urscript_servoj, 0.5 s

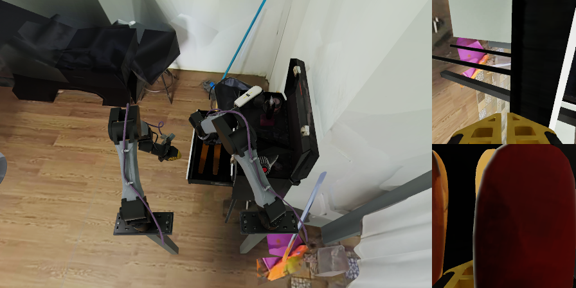R joints 33 143 90 -30 30 34, 424 -53 -90, 36 -36 -86, -11 -93 34, 13. L joints 9 151 79 -39 58 24, 343 141 -111, -6 -86 -50, -3 -50 87, 0. Camera -193 -21 908, 51 -2 -86, -1 -100 1
servoj([0.5776, 2.4895, 1.5639, -0.5213, 0.5196, 0.5873]) # right
rq_move(219) # right
servoj([0.1497, 2.6312, 1.3795, -0.6836, 1.0075, 0.4211]) # left
rq_move(255) # left

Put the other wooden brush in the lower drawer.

servoj([0.5640, 2.5307, 1.5525, -0.5256, 0.4806, 0.5649]) # right
rq_move(255) # right
